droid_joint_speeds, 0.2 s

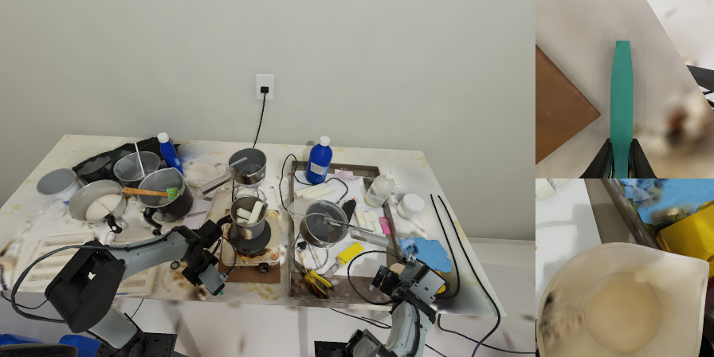R joints -44 56 24 -21 -10 -12, 203 -467 66, 54 -28 -79, -48 -88 -1, 97. L joints -33 96 52 -47 10 93, 200 143 14, -11 -13 -99, -80 60 1, 14. Camera -65 -50 869, 64 1 -77, 4 -100 2

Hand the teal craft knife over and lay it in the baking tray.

[-0.12, -0.82, 0.39, -1.31, 0.11, -0.08, 0.06, 0.00, -0.13, 0.07, -0.18, 0.23, -0.40, 1.00]
